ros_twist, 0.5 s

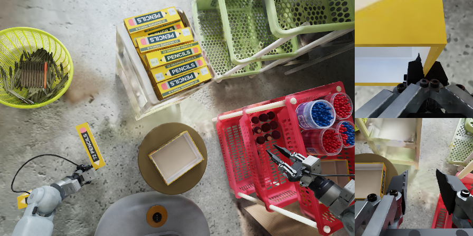R 403 -333 633, 63 36 -68, 50 -87 0, 33. L 345 254 138, 33 -57 -75, -92 -37 -12, 2. Camera 442 191 1253, 11 -29 -95, -3 -96 28

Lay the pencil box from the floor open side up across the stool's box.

right_twist: {linear: {x: 0.000, y: 0.000, z: 0.000}, angular: {x: 0.00, y: 0.00, z: 0.00}}
right_gripper: {position: 0.034}
left_twist: {linear: {x: 0.011, y: -0.046, z: 0.100}, angular: {x: 0.32, y: -0.35, z: -0.55}}
left_gripper: {position: 0.000}
